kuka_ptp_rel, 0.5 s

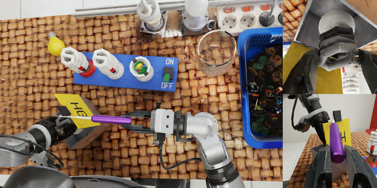R joints -4 -41 2 -29 49 11 64, 182 -42 193, 4 100 8, 100 -4 -1, 18. L joints -131 114 -116 -55 35 -42 -45, 175 135 130, 39 -23 -89, 30 95 -11, 52. Camera 145 -202 853, 15 19 -97, 4 -98 -18

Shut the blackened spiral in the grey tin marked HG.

R: GRIP(3.3)
L: PTP_REL {A1 5.52, A2 -5.55, A3 -5.99, A4 -0.92, A5 9.97, A6 10.27, A7 3.69}
L: GRIP(40.2)
